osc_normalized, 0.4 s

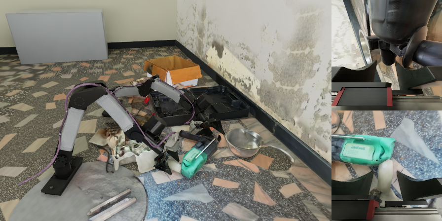R 460 -200 31, 80 -18 -57, -34 -93 -17, 75. L 669 36 46, 55 -64 -53, -52 23 -82, 58. Camera 523 -958 729, -12 87 -48, 99 13 0

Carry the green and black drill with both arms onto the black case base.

[0.004, 0.003, 0.007, 0.004, -0.002, 0.001, -0.75, 0.005, 0.006, 0.003, 0.000, -0.003, 0.011, -0.35]
